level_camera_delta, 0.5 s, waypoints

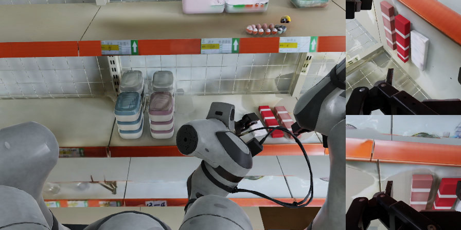R 438 640 610, -2 92 39, -100 0 -6, 88. L 222 615 611, 59 53 61, -65 76 -3, 87. Camera 706, -2 67 75, 100 2 0

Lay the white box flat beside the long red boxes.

done
